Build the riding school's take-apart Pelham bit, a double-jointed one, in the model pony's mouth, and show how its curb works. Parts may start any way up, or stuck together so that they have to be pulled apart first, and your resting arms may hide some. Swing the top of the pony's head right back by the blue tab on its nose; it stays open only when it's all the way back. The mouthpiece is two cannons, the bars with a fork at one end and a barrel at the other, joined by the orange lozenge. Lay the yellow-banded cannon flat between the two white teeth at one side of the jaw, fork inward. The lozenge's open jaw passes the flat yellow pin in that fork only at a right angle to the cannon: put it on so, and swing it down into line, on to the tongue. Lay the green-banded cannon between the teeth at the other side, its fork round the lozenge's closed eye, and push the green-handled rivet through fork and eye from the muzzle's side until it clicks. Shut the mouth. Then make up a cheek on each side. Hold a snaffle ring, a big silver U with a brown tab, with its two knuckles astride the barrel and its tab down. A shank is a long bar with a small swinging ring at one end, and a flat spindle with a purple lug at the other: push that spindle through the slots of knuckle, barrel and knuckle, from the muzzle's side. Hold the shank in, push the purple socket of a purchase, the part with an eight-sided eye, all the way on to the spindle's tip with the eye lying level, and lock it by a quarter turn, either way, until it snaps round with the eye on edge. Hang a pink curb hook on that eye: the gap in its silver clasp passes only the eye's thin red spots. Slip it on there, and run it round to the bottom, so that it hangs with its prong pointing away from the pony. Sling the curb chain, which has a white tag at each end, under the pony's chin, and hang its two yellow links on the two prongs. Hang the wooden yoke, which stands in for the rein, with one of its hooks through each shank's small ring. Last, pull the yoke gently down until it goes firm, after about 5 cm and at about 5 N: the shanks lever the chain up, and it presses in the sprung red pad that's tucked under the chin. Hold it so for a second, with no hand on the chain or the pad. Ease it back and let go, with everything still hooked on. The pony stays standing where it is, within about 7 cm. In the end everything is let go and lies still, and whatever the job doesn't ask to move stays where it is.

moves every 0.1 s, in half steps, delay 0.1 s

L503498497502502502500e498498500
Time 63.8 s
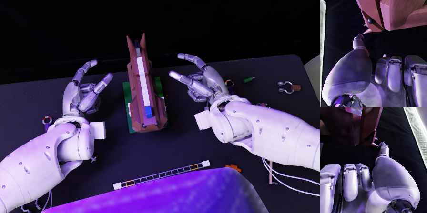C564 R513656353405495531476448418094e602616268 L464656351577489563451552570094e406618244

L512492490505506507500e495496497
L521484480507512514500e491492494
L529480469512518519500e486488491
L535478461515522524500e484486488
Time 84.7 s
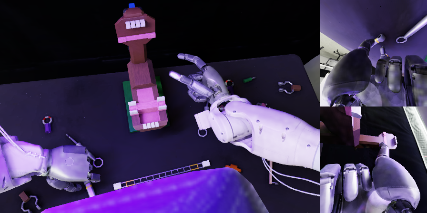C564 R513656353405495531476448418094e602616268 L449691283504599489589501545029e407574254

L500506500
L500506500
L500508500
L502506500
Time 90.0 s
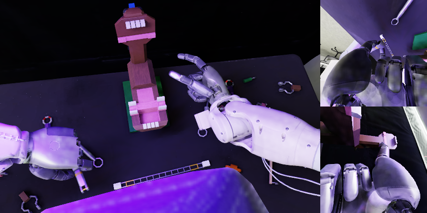C564 R513656353405495531476448418094e602616268 L452663287507599492586498551014e404555242

L557474584506454489490e527492526
L558474592505448489490e532492530
L555474594502442490490e536492532
L552478591500438492490e538492531
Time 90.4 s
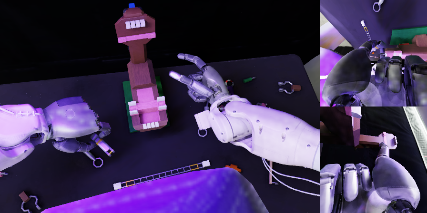C564 R513656353405495531476448418094e602616268 L464658306517599501560489579014e410554248

L544484581497440493490e540494531
L537490565495442495490e543496530
L532498550491444496490e541496527
L525504534488448497490e540498525
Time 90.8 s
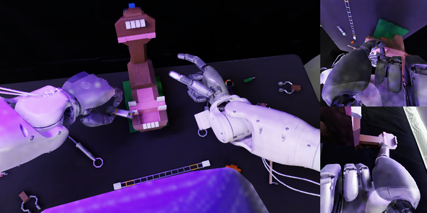C564 R513656353405495531476448418094e602616268 L473654323520598506517490598014e419552254

L520508519488456499490e535500520
L517510508487466501490e529500517
L512510501489476502490e522500513
L506506499494486501490e513500507
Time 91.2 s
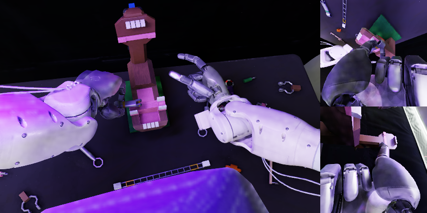C564 R513656353405495531476448418094e602616268 L477656327518598503486499599014e426552259

Le503500503
hold
hold
hold
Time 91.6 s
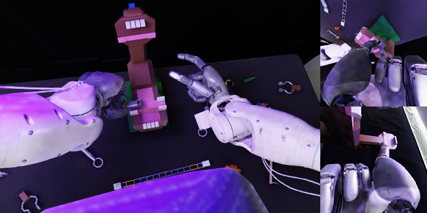C564 R513656353405495531476448418094e602616268 L477657326518598502482501598014e427552259

hold
L500502500
L500506498502498502490
L500506498
L502508498500498502490
L500508500e523492507
L500504500502498502490e523490505
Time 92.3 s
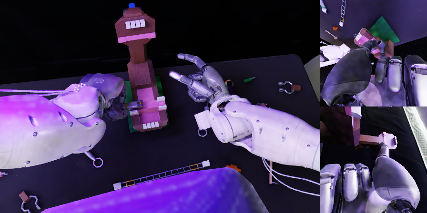C564 R513656353405495531476448418094e602616268 L477658326516599503480501598014e428553260

L502504500
L502506500
L500506500
L500506500
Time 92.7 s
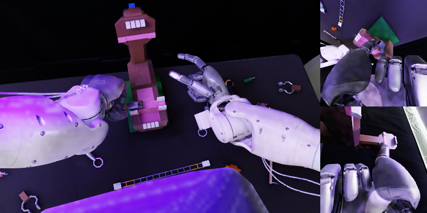C564 R513656353405495531476448418094e602616268 L477659326515599503479500598014e431552261

L500506500e518494504
L500506500e520494504
L500506500
L500506500
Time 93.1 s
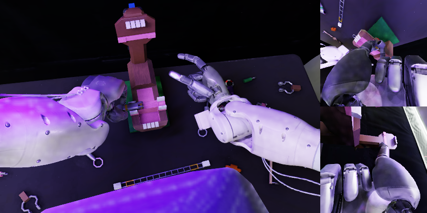C564 R513656353405495531476448418094e602616268 L477661326515599504479500598014e433552262

L500506500
L500508500
L500508500
L500506500e514498503
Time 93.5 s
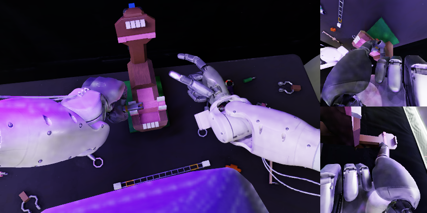C564 R513656353405495531476448418094e602616268 L477662326515599504479500598014e434552262

Le514496503
hold
hold
hold
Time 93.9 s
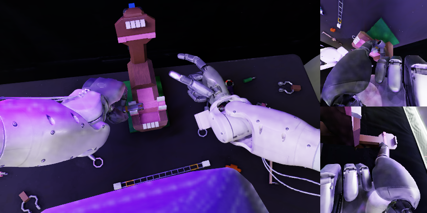C564 R513656353405495531476448418094e602616268 L477663326515599504479500598014e435552263

L500500500500500500516
L500500500500500500516
L502500500500500500512
hold
hold
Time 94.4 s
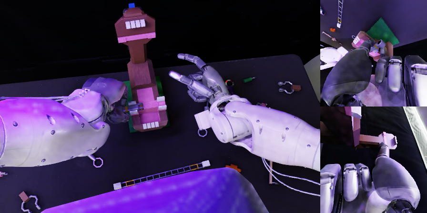C564 R513656353405495531476448418094e602616268 L477663326515599504479500598025e435552263

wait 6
L500466500
L500430500
L500454502
L500490500
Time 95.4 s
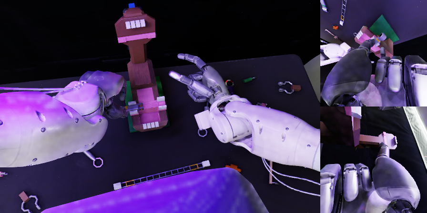C564 R513656353405495531476448418094e602616268 L477655326515599503479500598026e434547259

hold
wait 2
R500502498e502500498
R504512491499498494500e507498495
R509524479501494486500e514498491
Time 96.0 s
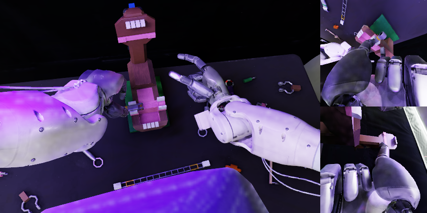C564 R513656353405495531476448418094e602616268 L478654326515599504479500598026e434547259

R517534469500492482500e519496486
R523544460499492477500e527494481
R529550453500492471500e529494478
R534556446501490467500e532492474
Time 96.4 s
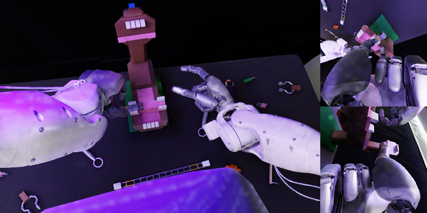C564 R517664345404511525473452416094e607615265 L477654326515599504479500598026e434546259

R542560439501490466500e535490471
R547560434502490464500e536488467
R554558432502490462500e537486463
R558554429504490462500e537484461
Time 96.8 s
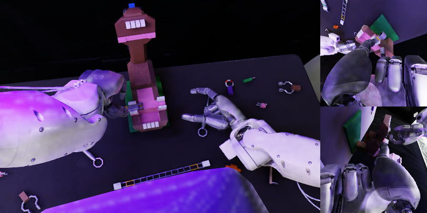C564 R526677331409537517468462413094e615613258 L477654326515599504479500598026e434546259

R560550429504492464500e535480461
R562544430504492464500e533480460
R562534432508492465500e532478458
R559526435509494469500e529476459
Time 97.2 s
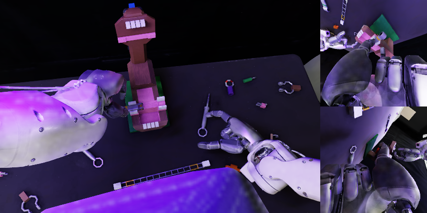C564 R538687315422561513466475409094e622608249 L477654326515599504479500598026e434546259

R556518441508496471500e527476461
R551512446508496473500e523476460
R546506449507496477500e520476463
R540500456508496481500e517476467
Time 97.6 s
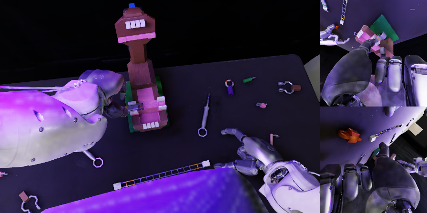C564 R550690302436576514466488407094e628603241 L477654326515599504479500598026e434546259

R533496462510498484500e515478470
R527494469507500487500e511482476
R522494476504498491500e509484479
R514494483504498493500e505488485
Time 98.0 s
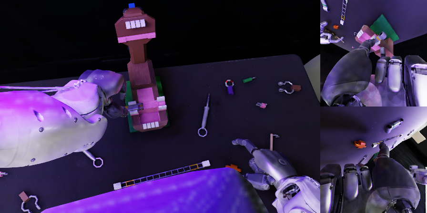C564 R556689294445582518467498406094e631599235 L477654326515599504479500598026e434546259

R508498490e504494493
R503500497e501498496
hold
hold
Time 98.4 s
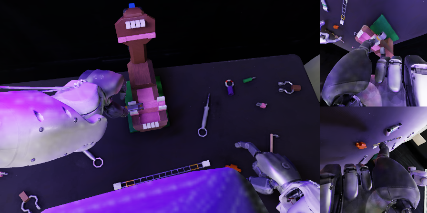C564 R557689292447583518467500405094e632598233 L477654326515599504479500598026e434546259

hold
hold
R502502500502500498483
R500504500502500498483
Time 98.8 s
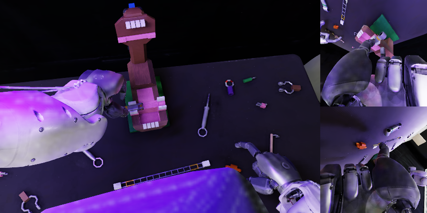C564 R558689292447583518467500405089e632598233 L477654326515599504479500598026e434546259

R498506500500500500478
R500506500500500500484
R500506500500500500478
R498506500500500500484
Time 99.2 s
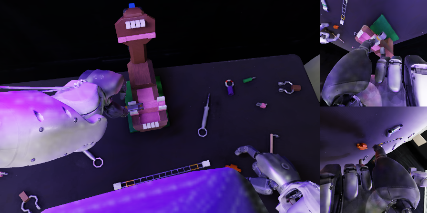C564 R558690292447583519467501406054e631598234 L477654326515599504479500598026e434546259

R498506500500500500489
R500506500500500500495
R500508500
R498508500
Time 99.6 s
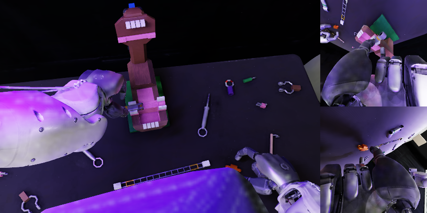C564 R558691292447583518467500406037e631599234 L477654326515599504479500598026e434546259

R498506500
R500506500
R500506500
R498506500500500500494
